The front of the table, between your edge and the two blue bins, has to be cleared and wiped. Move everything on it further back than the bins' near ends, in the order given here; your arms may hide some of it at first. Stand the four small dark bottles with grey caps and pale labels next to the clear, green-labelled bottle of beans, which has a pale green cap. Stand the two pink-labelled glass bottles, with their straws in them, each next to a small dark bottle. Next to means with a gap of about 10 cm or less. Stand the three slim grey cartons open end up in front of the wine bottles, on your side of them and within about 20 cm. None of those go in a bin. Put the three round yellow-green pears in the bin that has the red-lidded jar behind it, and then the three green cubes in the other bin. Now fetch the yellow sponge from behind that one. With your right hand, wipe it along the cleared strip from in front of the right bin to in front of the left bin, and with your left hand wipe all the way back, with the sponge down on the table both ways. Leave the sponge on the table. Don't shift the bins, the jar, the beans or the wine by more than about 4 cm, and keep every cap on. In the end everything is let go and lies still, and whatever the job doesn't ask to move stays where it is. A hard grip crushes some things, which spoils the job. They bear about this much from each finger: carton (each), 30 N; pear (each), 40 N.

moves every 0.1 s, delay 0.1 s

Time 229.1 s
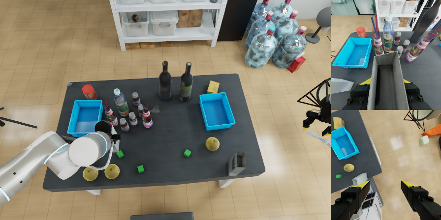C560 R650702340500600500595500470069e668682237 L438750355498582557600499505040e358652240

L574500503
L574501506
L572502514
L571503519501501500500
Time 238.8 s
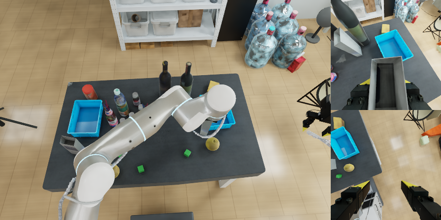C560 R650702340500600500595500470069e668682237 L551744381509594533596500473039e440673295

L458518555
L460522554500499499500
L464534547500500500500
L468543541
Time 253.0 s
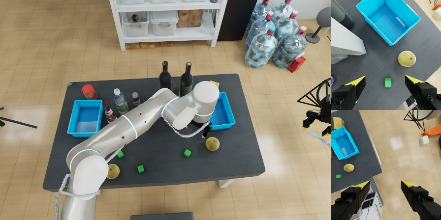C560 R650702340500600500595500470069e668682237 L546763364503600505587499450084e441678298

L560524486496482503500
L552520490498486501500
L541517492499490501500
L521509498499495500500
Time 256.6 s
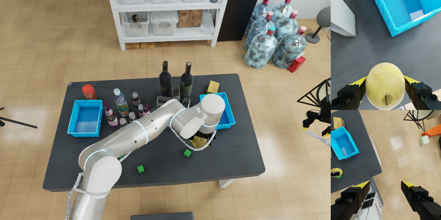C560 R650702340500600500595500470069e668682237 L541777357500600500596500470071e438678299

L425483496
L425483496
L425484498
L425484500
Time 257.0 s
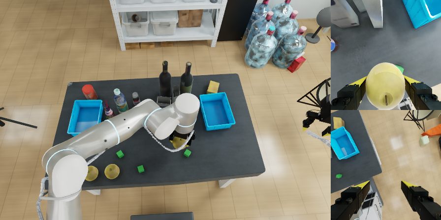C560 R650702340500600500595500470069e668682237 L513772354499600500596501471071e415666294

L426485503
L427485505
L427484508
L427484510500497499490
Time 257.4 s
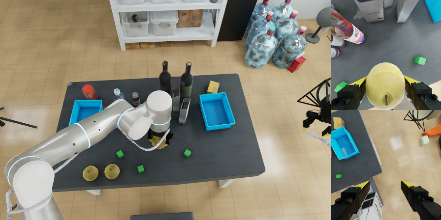C560 R650702340500600500595500470069e668682237 L485767355499600500595501470071e395659285

L427484513500497499490
L427485515
L429485517
L430485519500497500490
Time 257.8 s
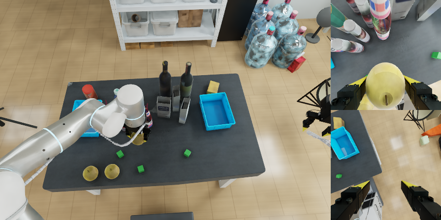C560 R650702340500600500595500470069e668682237 L458761359500600499596500471071e379657275

L431485523501497500490
L431484526501497499490
L431484528501497499490
L432485530501496500490
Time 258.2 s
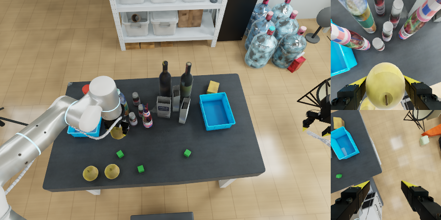C560 R650702340500600500595500470069e668682237 L432757366500600499596500471071e370657268

L432489531501497500490
L433492532
L431500531500497500490
L431506531500496500490
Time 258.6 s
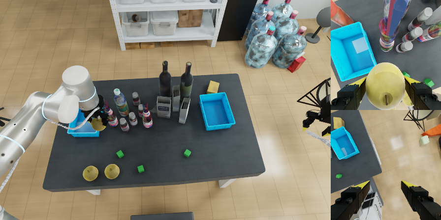C560 R650702340500600500595500470069e668682237 L406754377500600500596500471071e364659267

L437523527500497500490
L444537524
L463556513
L479566506
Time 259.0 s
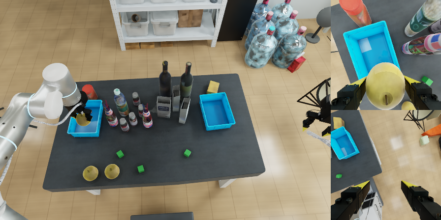C560 R650702340500600500595500470069e668682237 L384766386500600502597500474071e361664271

L493564498
L499557495
L501541496
L500529497
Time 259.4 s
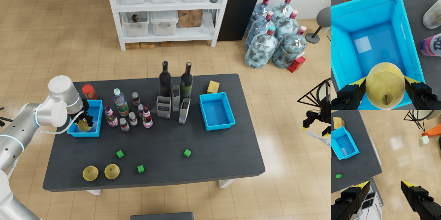C560 R650702340500600500595500470069e668682237 L383787386500600500596500474071e359670277

L500515499
L500505499
hold
hold
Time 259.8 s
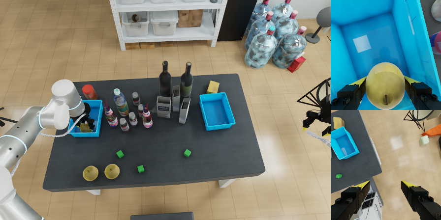C560 R650702340500600500595500470069e668682237 L383791385500600499596500474071e359672279

hold
L500499501501499500514
L500499501501499500510
L500488499500500500505
L500478500
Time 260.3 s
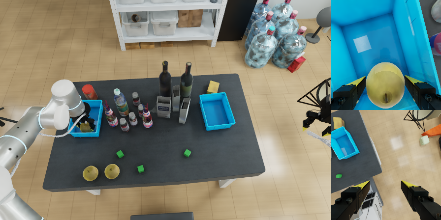C560 R650702340500600500595500470069e668682237 L383790385500600499597500474081e359671278

L501463502501501500500
L501454502501502500500
L505459487502508499500
L509468471502514499500
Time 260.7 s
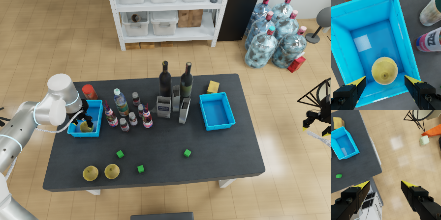C560 R650702340500600500595500470069e668682237 L383775383500600499595500468081e359666271

L511483448501521500500
L515490437500526500500
L517495430499528499504
L517497431500530499500
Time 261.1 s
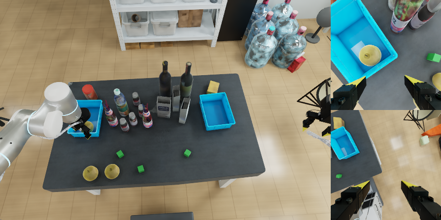C560 R650702340500600500595500470069e668682237 L389771361499600499577500436082e354660254

L516499430500530499500
L517499430500530499500
L516499432500527499500
L516499433500524499500
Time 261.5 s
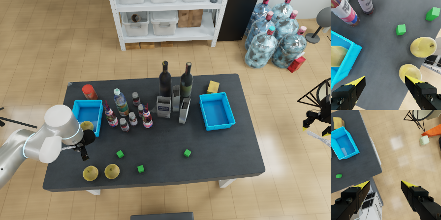C560 R650702340500600500595500470069e668682237 L395771335499600499542500409084e350657234

L514500444501518499500
L512499455501512500500
L506499475500506500500
L503499491
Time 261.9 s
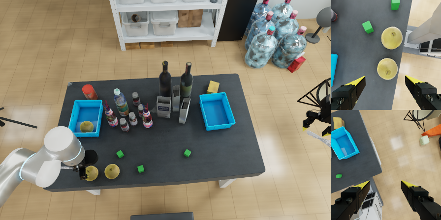C560 R650702340500600500595500470069e668682237 L400771318499600500523500403084e348657219

hold
hold
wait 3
L500512501
L500523501
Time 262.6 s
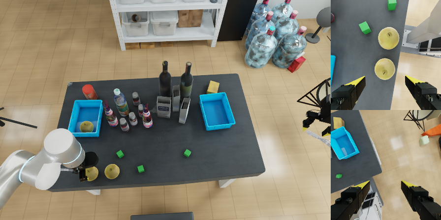C560 R650702340500600500595500470069e668682237 L400772319500600501523501403084e348657220

L498541497
L499551495
L499545492
L499534492497500500500
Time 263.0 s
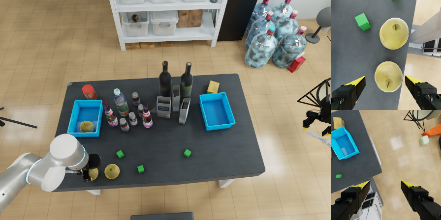C560 R650702340500600500595500470069e668682237 L400787319500600501523501403084e348657227

L499518496499500500492
L498509496498500501492
L499504498499500500484
L499502500500500500484
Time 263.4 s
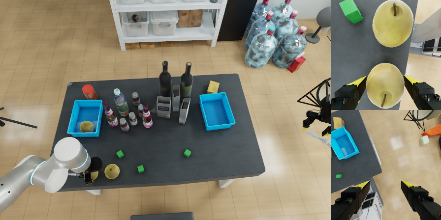C560 R650702340500600500595500470069e668682237 L400791318500600500523500403074e348657231

L499502500500500500484
L499502500500500500484
L499501500500500500492
L499501499500500500492
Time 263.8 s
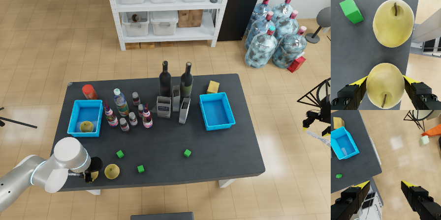C560 R650702340500600500595500470069e668682237 L400791319500600500523500403071e348657231

L499501499500500500492
L499491502
L498480504500501500490
L494470525501503500490
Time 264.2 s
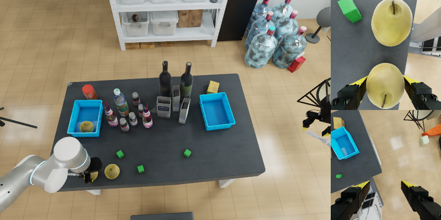C560 R650702340500600500595500470069e668682237 L399789317500600498522498402071e349657231

L490464545502505500490
L486465561503507500490
L485469567502508500490
L484473568502508500490
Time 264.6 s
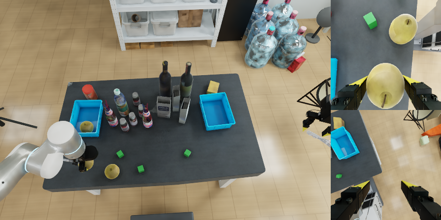C560 R650702340500600500595500470069e668682237 L393778336500600498510498401071e349658236

L483475570502508500490
L483477569501508500490
L483477570502509499490
L483480571502509499490
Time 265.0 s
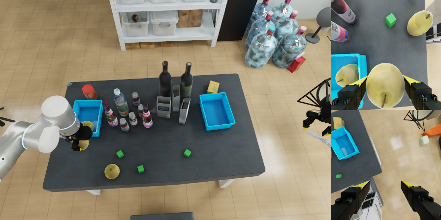C560 R650702340500600500595500470069e668682237 L385769361500600499495499400071e352660250

L482482570501508500490
L483487571501508500490
L485491573502508499490
L486504565502506499490
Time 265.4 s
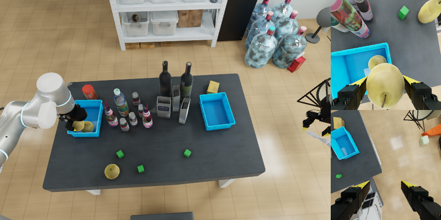C560 R650702340500600500595500470069e668682237 L376765386499600499480499402071e355666267

L487516557501505500490
L493535536500503500490
L499548520500502499490
L501550505
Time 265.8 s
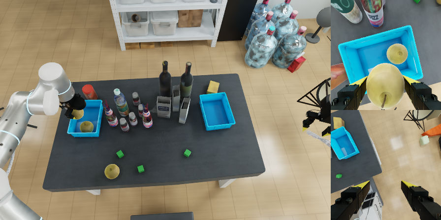C560 R650702340500600500595500470069e668682237 L371776402499600501475501403071e357675280

L501545500
L502531499
L502522499
L502509501
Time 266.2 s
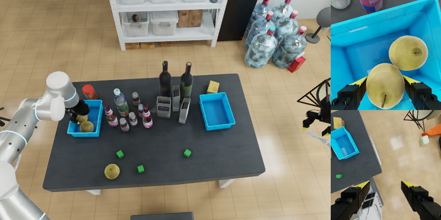C560 R650702340500600500595500470069e668682237 L371790402500600500474500403071e357681284

L502502501
hold
hold
hold
L501499501501500500514
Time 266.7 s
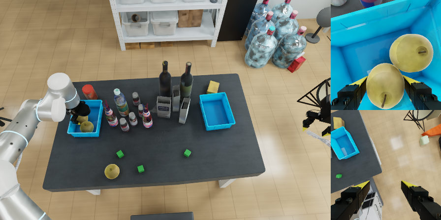C560 R650702340500600500595500470070e668682237 L371790402500600500474500403071e357681285

L501498501501500500511
L501487499500500500506
L500476500
L501461502
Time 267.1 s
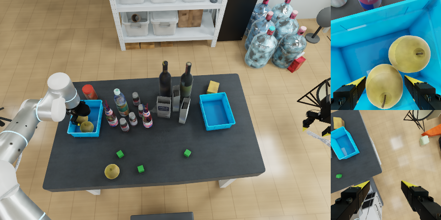C560 R650702340500600500595500470070e668682237 L372789401500600499474499403081e357680284

L501452501502499500500
L511457487502497500500
L521467472502495500500
L531482454500494500500
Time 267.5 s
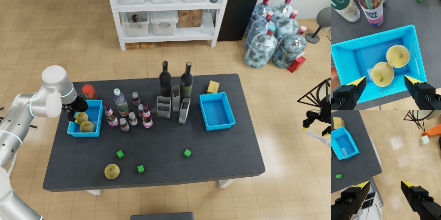C560 R650702340500600500595500470070e668682237 L376773396500600500480500402081e357672276

L535491444500494500500
L536496439500494500500
L537499437500493500500
L537500438499492500500
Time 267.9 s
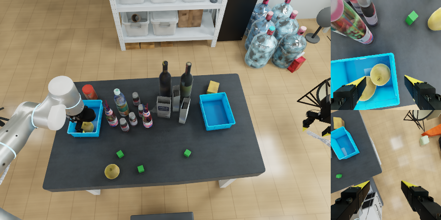C560 R650702340500600500595500470070e668682237 L389771378499600501491501400081e356664265

L537500438499492500500
L537500439500492500500
L537500439500493499500
L538500439500493499500
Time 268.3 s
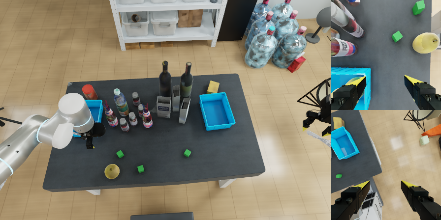C560 R650702340500600500595500470070e668682237 L406771353500600500508500400081e354658252

L537500439500493500500
L537500440500494500500
L537500441500495500500
L531500451500497500500
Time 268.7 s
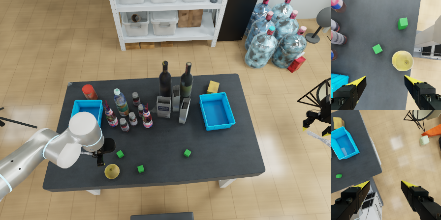C560 R650702340500600500595500470070e668682237 L421771330500600500522500402081e354656243

L526500461500499500500
L514499479
L506499492
hold
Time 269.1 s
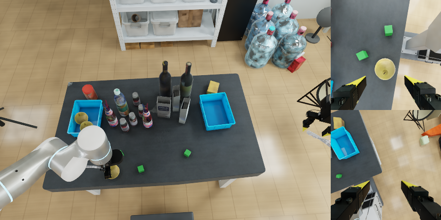C560 R650702340500600500595500470070e668682237 L428772321499600499522500403081e354655239

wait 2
L500511500
L500523501
L498540497
L499550495
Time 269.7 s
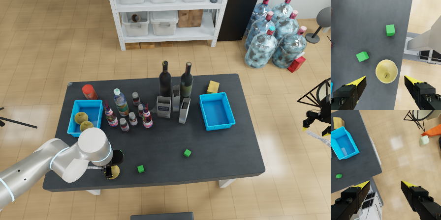C560 R650702340500600500595500470070e668682237 L428778323500600502523502403081e354656243

L498544493
L498533493
L499517497499500500492
L499508498499500500492
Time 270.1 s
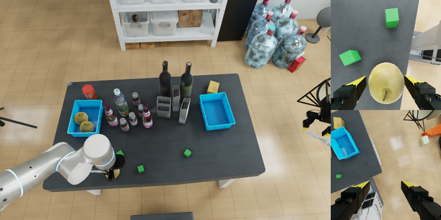C560 R650702340500600500595500470070e668682237 L428791321500600500523500403077e355657251

L499503499500500500484
L499502499500500500484
L499502499500500500484
L499502499499500500484
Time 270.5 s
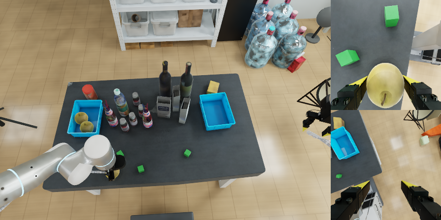C560 R650702340500600500595500470070e668682237 L428791321500600501523501403071e355658252

L499502499499500501492
L500501499500500501492
L500501499500500500492
hold
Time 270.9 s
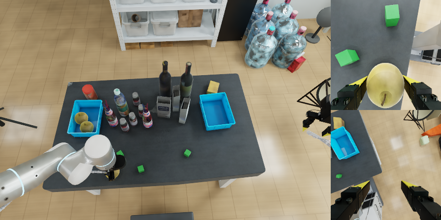C560 R650702340500600500595500470070e668682237 L428791321500600500523500403071e355658251

hold
L498490501
L496480502500499500490
L485471517501495500490
L475466531502493499490
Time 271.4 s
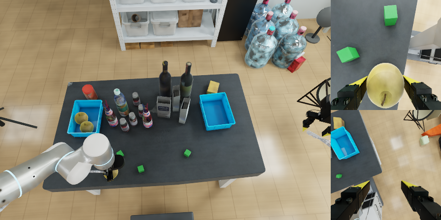C560 R650702340500600500595500470070e668682237 L425787321499600498525498403071e354657248

L463469545502490499490
L456473549502488500490
L453478552502486500490
L453480552502486500490
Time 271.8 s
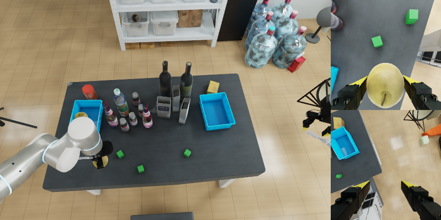C560 R650702340500600500595500470070e668682237 L409777337499600499539499408071e353657245

L455482555501486500490
L459483557501485500490
L466483562501485500490
L471482565501485500490
